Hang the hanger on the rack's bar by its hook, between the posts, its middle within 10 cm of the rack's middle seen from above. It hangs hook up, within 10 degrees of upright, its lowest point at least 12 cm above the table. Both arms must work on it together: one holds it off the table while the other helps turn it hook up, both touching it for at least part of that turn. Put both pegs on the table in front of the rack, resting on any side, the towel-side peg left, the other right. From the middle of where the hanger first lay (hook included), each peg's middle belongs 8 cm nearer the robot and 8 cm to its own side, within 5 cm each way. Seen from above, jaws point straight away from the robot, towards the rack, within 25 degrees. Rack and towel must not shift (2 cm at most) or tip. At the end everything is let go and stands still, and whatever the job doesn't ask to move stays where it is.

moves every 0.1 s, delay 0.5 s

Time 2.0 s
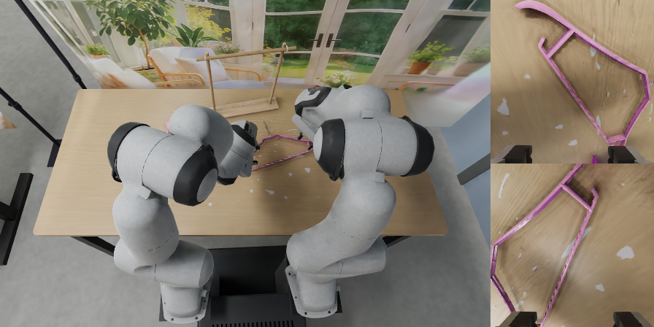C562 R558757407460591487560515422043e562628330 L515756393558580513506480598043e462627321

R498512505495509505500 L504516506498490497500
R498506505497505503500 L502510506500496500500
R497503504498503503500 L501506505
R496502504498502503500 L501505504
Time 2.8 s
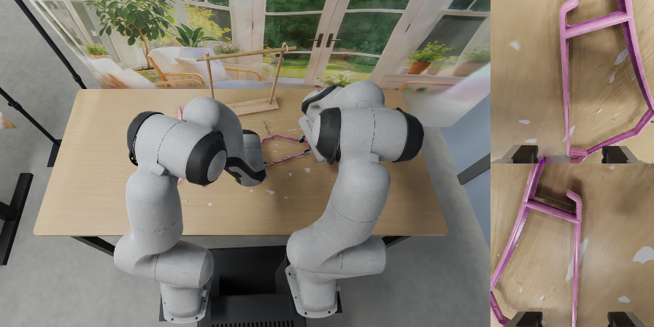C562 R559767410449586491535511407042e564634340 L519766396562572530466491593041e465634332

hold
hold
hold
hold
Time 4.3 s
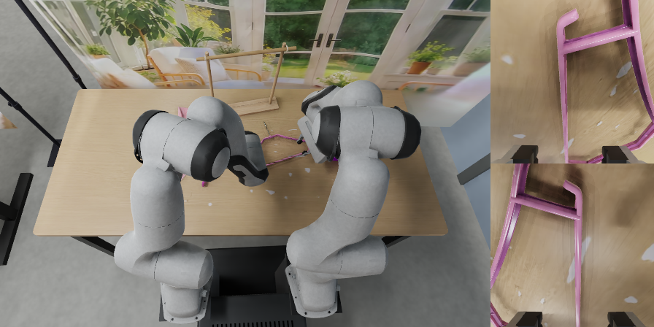C562 R558772410446583489533508406042e565637344 L519772395560574531466489593041e467637336

R504516503503499499500 L504513502
R504512503503499498500 L504509502
R503512503502499498500 L503509502
R503512503502498498500 L503509502500500497500
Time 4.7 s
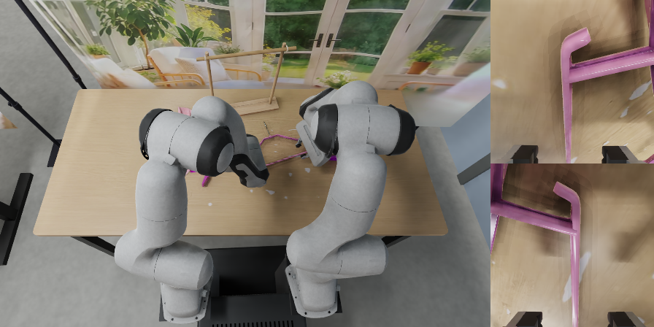C562 R557779410446584488533508406042e565641348 L518779395560574530466489593041e469641340

R503513503503498498500 L503510502500500497500
R503511502503498498500 L503508502
R503508502503499498500 L503506502
R504506502503499499495 L504503502501500497495
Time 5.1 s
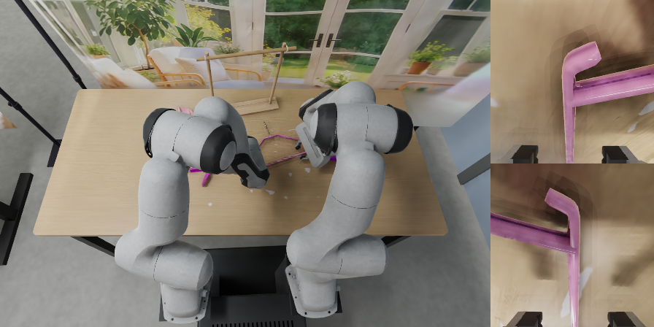C562 R558782410446583488533508406042e565643350 L518782395560574530466489593041e469643342

R504504502503499499495 L504501501501500497495
R504504502503499498490 L503501501501500498490
R504503501502498498490 L501501500500500499490
R502503501502499499495 L501500500500500500495
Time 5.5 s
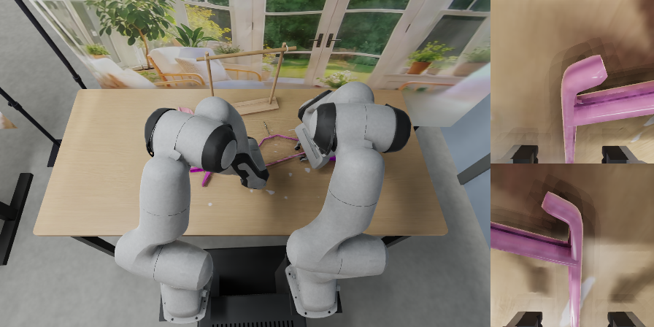C562 R557784410446584488533508406040e566644351 L518784395560574530466490593040e470645343

R501502500501499499491 L500500500500500500492
R501502500501499499490 L500500500500500500490
R500501500500500500491 L500500500500500500493
R500500499500500500495 L500500500500500500495
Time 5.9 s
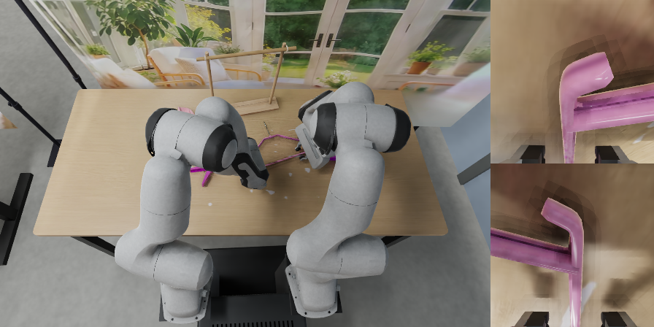C562 R558785411447584489534509406021e566644352 L519785396561573531466490593020e470645344

R500500499500500500495 L500500500500500500495
R500500500500500500495 L500500500500500500495
R500500499500500500495 L500500500500500500495
R500500499500500500495 L500500500500500500495
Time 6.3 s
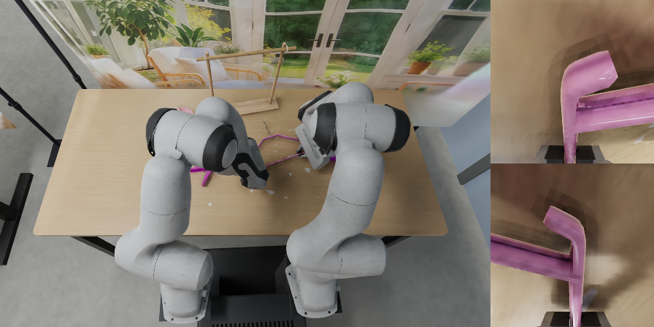C562 R558785411448585490535510407010e566645352 L519785396561573531466490593010e470645344

R500500500500500500505 L500500500500500500505
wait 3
R499487501503500501500 L498488502503500501500
R497475502506500502500 L497476504506500501500
R494464505513503503500 L493465509513502503500
R492454505519505504500 L489456512519505504500
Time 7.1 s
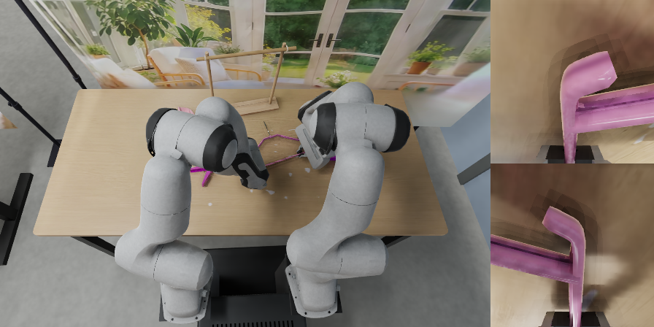C562 R558785411448585490534510407006e566645352 L519785396561573531466490593006e470645344

R488450505522506505500 L485452514523506505500
R485448504524506505500 L482451514524506505500
R481449506524505505500 L478452516525506505500
R478451509524505504500 L476453517525506505500
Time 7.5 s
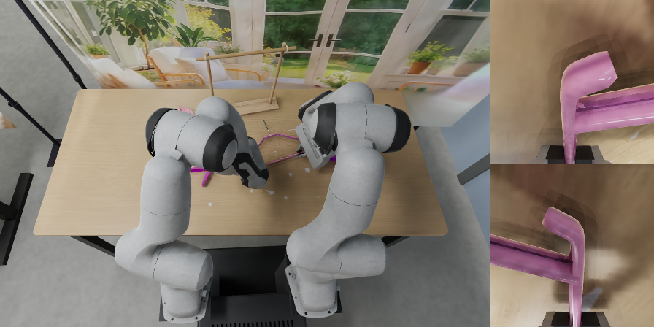C562 R558782414445584497533518407006e566642349 L518781399560572536467482593006e470643341

R475453512524504504500 L473455520525505504500
R474455515525503504500 L472457522525504504500
R472457518525502504500 L471459524525504504500
R472459521525502504500 L471460525525503504500
